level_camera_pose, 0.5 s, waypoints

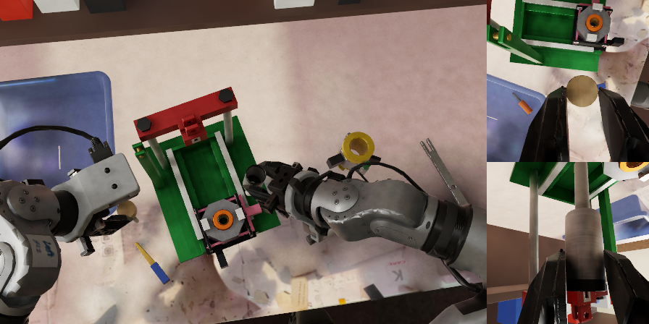R 17 734 185, -62 68 39, -57 -5 -82, 28. L -153 674 129, 44 88 20, 46 -3 -89, 23. Camera 899, 0 96 27, 100 0 0
R504683296438568539443495418028 L462669282544588520546497411023

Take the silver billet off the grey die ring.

R521698301444573538444499417000 L462669282544588520546497411000
